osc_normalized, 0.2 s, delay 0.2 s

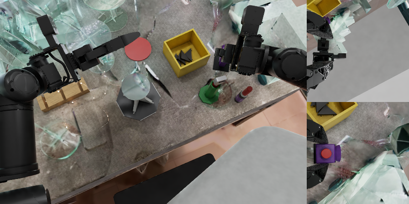R 453 -344 86, 42 -28 -86, -56 -83 0, 42. L 517 -38 292, 4 -100 8, -53 4 85, 48. Camera 171 56 836, 28 -12 -95, -38 -92 0

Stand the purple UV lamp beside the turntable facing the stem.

[-0.003, -0.004, 0.042, 0.002, 0.004, -0.001, 1.00, 0.000, 0.000, 0.000, 0.000, 0.000, 0.000, -0.03]
